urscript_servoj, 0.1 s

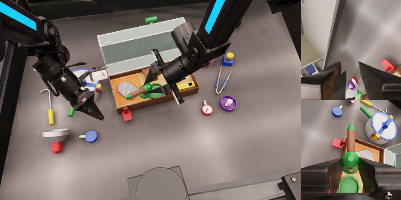R joints 13 150 69 13 -42 90, 375 -39 147, 10 70 -71, 90 23 36, 22. L joints -8 159 104 -69 32 64, 313 115 169, -55 -47 -69, 64 28 -71, 29. Camera 32 38 713, 47 -11 -88, -24 -97 0
servoj([0.2346, 2.6111, 1.1992, 0.2255, -0.7254, 1.5711]) # right
rq_move(188) # right
servoj([-0.1387, 2.7705, 1.8100, -1.1967, 0.5605, 1.1255]) # left
rq_move(165) # left

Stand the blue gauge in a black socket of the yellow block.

servoj([0.1701, 2.6496, 1.2748, 0.1387, -0.7171, 1.6259]) # right
rq_move(255) # right
servoj([-0.1468, 2.7513, 1.7666, -1.1076, 0.4793, 1.1743]) # left
rq_move(162) # left
